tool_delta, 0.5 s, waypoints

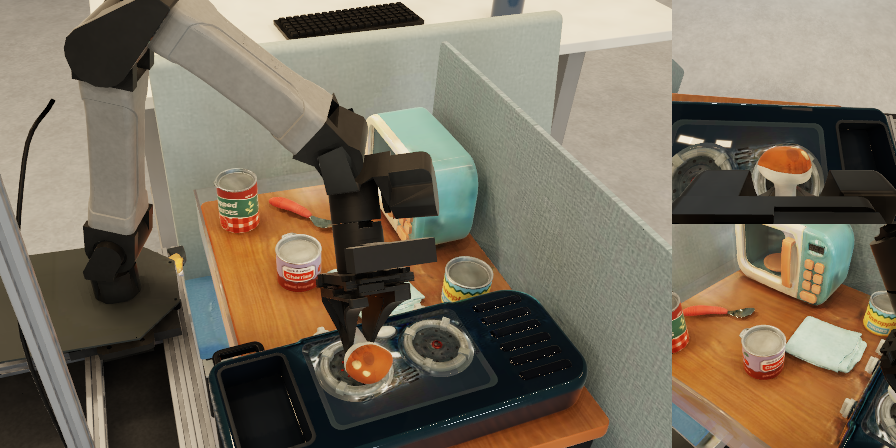R 35 614 552, 13 79 -60, -94 -10 -33, 20. Camera 692, 1 62 79, 100 -1 0

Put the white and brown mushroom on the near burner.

R496503503499503499488
